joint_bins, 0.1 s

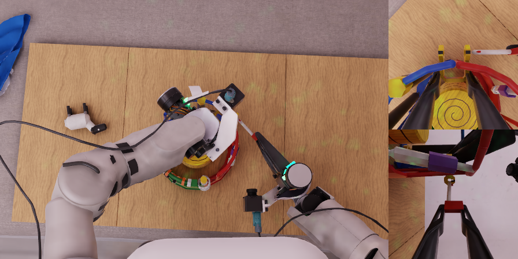R joints -22 -34 60 16 -53 -34 6, 289 -90 103, 82 58 1, 1 -2 100, 18. L joints -78 12 -105 25 -88 13 30, 327 -24 107, 34 -39 -85, -76 -65 0, 29. Camera 141 26 1058, 18 0 -98, -3 -100 0

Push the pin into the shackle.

132 133 116 129 123 133 121 0 128 128 128 128 128 128 128 0
